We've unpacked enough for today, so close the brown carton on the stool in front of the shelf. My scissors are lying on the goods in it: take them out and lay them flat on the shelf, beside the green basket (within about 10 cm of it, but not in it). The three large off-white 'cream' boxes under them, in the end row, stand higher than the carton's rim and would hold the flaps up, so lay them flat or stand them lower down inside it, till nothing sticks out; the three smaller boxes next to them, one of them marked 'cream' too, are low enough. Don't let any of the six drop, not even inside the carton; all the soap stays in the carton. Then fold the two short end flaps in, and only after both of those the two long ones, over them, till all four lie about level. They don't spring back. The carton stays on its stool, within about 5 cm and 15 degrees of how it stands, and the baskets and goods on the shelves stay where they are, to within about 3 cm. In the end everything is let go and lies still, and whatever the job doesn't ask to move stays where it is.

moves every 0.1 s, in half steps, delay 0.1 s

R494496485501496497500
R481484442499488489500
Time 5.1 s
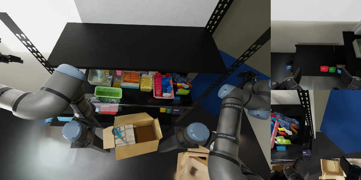C559 R659681363498588547600502499087 L313651391500588548600500500088

R461476387497476477500
R442474332494464467500
R430482297493456461500
R428496294493456461500
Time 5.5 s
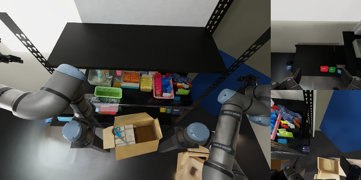C559 R654678348502589546599492510087 L313651391500588548600500500088

R441506326492462468500
R458510377495474478500
R475508425495484487500
R486506460498492492500
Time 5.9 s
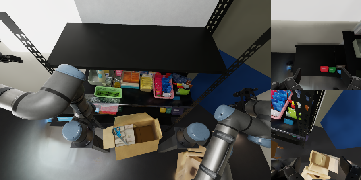C559 R647679328507589545595480525087 L313651391500588548600500500088

R494504480
R497502490
R498502496
hold
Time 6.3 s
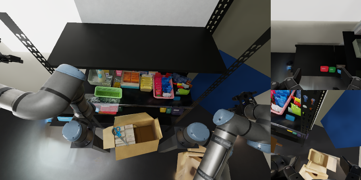C559 R647679326508589544594479526087 L313651391500588548600500500088

hold
hold
hold
hold
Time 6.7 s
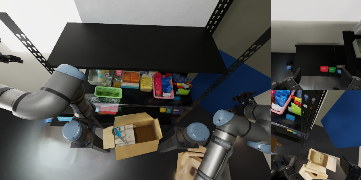C559 R646679326508589544594479526087 L313651391500588548600500500088

hold
R499500503
R489504510500496504500
R477512521501492506500
R459520535502488512500
R438528546502482517500
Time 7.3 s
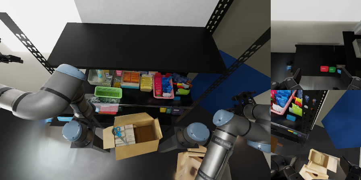C559 R644680329504589545594481529087 L313651391500588548600500500088

R418536554502478521500
R399542557502472526500
R381550558500468530500
R365556552497464533500
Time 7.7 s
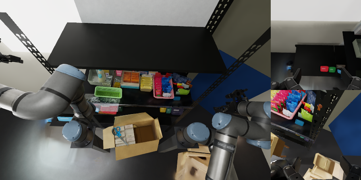C559 R633685336490589545592491538087 L313651391500588548600500500088

R350560542492462536500
R340564530487460536500
R331566514483458536500
R329568497477456534500
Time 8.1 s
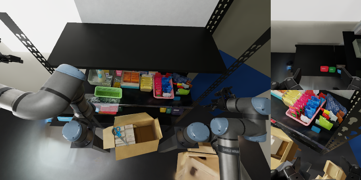C559 R617692340473588539586504551087 L313651391500588548600500500088

R331568478472454533500
R337568461468454530500
R347568445466456527500
R361564433466458522500
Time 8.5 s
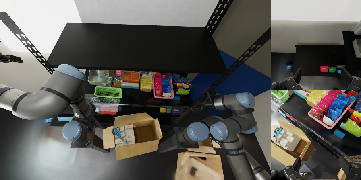C559 R596700338455586522573522565087 L313651391500588548600500500088

R376562423466460518500
R392558419466462513500
R408552419466464509500
R425546422469468505500
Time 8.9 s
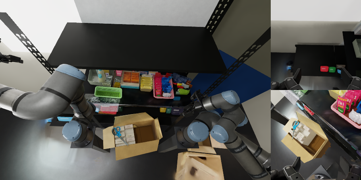C559 R582708329447584502560536572087 L313651391500588548600500500088

R441538429474472502500
R456530442479478502500
R471522457485484501500
R481514472491490500500
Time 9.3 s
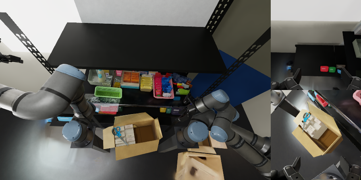C559 R575712321446583487551545573087 L313651391500588548600500500088

R489508483496494500500
R494504492
R498502496
hold
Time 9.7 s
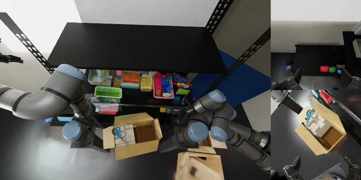C559 R573713319447583484549546574087 L313651391500588548600500500088

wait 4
R498498501
R493496504496502497500
R482492509494504492500
R468488517491508487500
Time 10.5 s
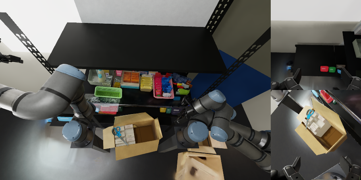C559 R573713319447583483550546573087 L313651391500588548600500500088

R453484522489512479500
R436484529486516473500
R416488533485520467500
R393492533488522464500
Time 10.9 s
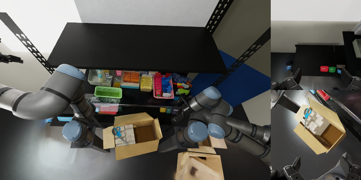C559 R567712322454587481558545568087 L313651391500588548600500500088

R372502531489526461500
R351514526491528457500
R335530516495530455500
R320548506499530455500
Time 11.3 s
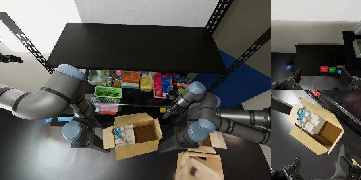C559 R552712326468593481572537559087 L313651391500588548600500500088

R311568493505530457500
R307586477508530460500
R309602462512530462500
R318616450514530466500
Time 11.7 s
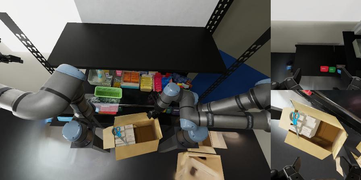C559 R527722324485598487585520548087 L313651391500588548600500500088

R333624440516528469500
R351628436518526475500
R374624435518522479500
R395614437516518483500
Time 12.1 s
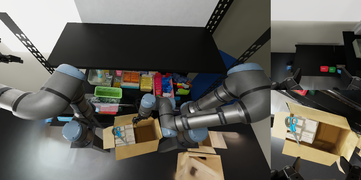C559 R509736317495600495592506540087 L313651391500588548600500500088

R419596448514514488500
R443572460511510492500
R463548472506508495500
R478528484504504498500
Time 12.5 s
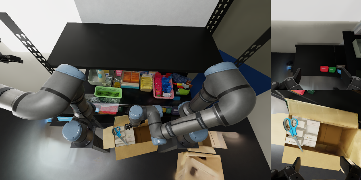C559 R501746312500600499594500535087 L313651391500588548600500500087

R486514491
R493506495
R495502498
R496502497
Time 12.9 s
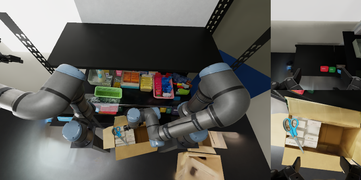C559 R500747311500600500594500535087 L313651391500588548600500500087

hold
hold
hold
hold
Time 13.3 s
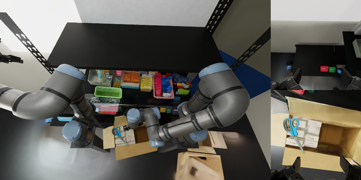C559 R500748311500600500594500535087 L313651391500588548600500500087

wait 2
R498500501500504500500
R496502500499510498500
R491504500499518498500
R488508499499526498500
R486512498498532496500
R482516496498540496500
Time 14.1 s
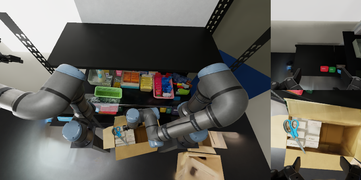C559 R498748311500600500597500525087 L313651391500588548600500500087

R478518496498546496500
R473522496498552496500
R470524495498558496500
R469528496498564496500
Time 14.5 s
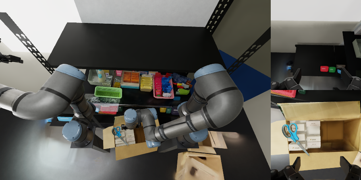C559 R496750311502600499600499508087 L313651391500588548600500500087

R466530495500570496500
R464534496499576494500
R463536494499580494500
R461540495499582494500
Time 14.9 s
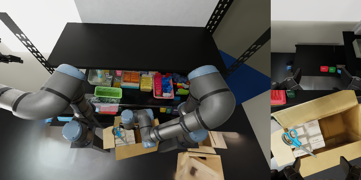C559 R492754310503600498597497478087 L313651391500588548600500500087

R459542494499586494500
R459544494501588493500
R459548494500590491500
R459550494500592491500
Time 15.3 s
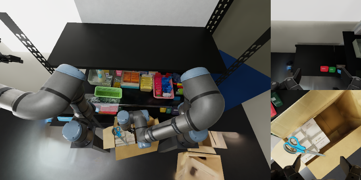C559 R487759309505600496583494445087 L313651391500588548600500500087

R460554496500594491500
R460556496502596490500
R461558498502596490500
R461558498502596490500
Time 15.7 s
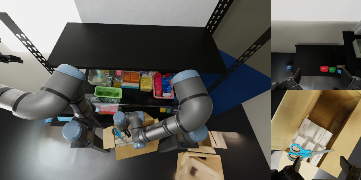C559 R482765309507600494555492417087 L313651391500588548600500500087

R462560497503594489500
R463560499503594489500
R465562498503592489500
R468562499503590489500
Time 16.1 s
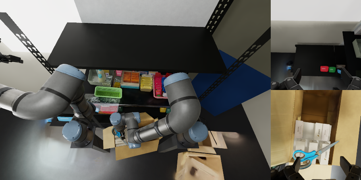C559 R477773308509599492514491401087 L313651391500588548600500500087

R470562500503588489500
R472560499503584489500
R473558500503580489500
R475556500503576489500
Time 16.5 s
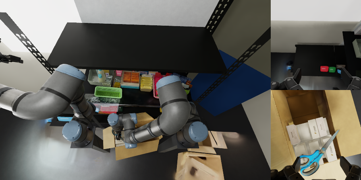C559 R473780308510599491482493402087 L313651391500588548600500500087

R478554500503572489500
R480552501503568489500
R482548500504562491500
R485546501504558491500
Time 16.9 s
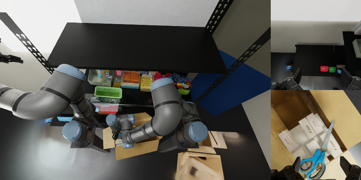C559 R471786308511599489454496412087 L313651391500588548600500500087

R488540502503550492500
R489536501503544492500
R492530502502536495500
R494524501502528495500
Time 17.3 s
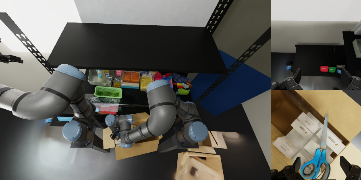C559 R469791308512599488436499423087 L313651391500588548600500500087

R496516500501520497500
R496510502501514497500
R498506501500508500500
R500504500
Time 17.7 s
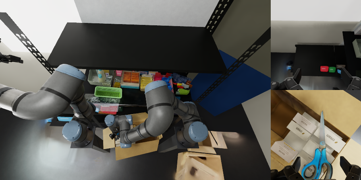C559 R469793308512598488430500428087 L313651391500588548600500500087

hold
hold
hold
hold
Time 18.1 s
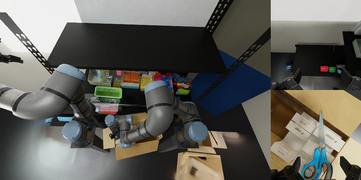C559 R469793308512599488430499429087 L313651391500588548600500500087

hold
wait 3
R501510497500500500478
R503518494502500499478
R503518494500502500478
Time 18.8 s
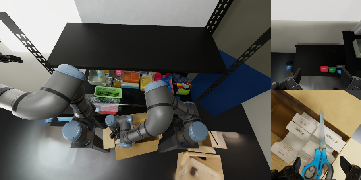C559 R469794308512599488430500429081 L313651391500588548600500500087

R505524493
R503526494500502500491
R503526494
R502526495
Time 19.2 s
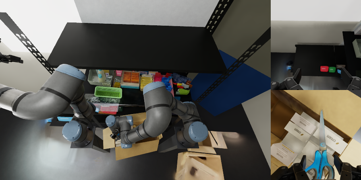C559 R469796308512599487429500430065 L313651391500588548600500500087

R500526496
R501524497
R499522498
R498516496
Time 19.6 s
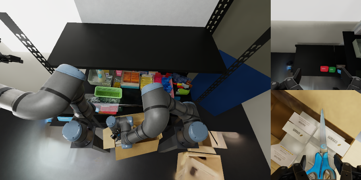C559 R470800307512598487429500430066 L313651391500588548600500500087

R498510496
R496504497
R496502497
R497500499500500500460
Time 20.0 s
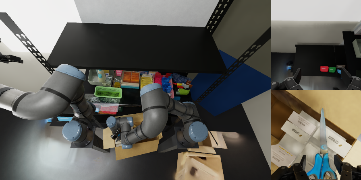C559 R470801307512598487429500430066 L313651391500588548600500500087

R497500499500500500460
R499500498500500500460
hold
R500500500500500500460
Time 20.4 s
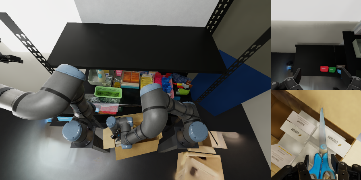C559 R469801307512598487429500430046 L313651391500588548600500500087

R500500500500500500460
R500500500500500500460
R500500500500500500460
hold
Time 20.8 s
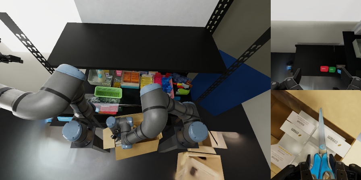C559 R469801307512598487429500430046 L313651391500588548600500500087

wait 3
R499488503
R497476504
R496464505
R494458505
R497466506500500500462
